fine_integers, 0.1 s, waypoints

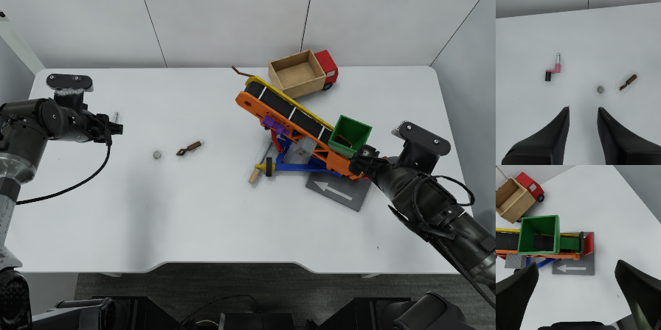R 262 -245 241, 58 -14 -80, -42 -90 -14, 90. L 358 315 220, 44 -1 -90, -8 -100 -2, 32. Camera 2 -3 847, 40 2 -92, 1 -100 -2
26247,-24477,24140,28968,-7139,9822,8979,35764,31519,21950,-30537,1230,-7059,3206

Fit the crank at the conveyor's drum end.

22202,-27486,24905,30061,-8762,10243,8962,40500,33997,19629,-30474,1238,-7294,3052
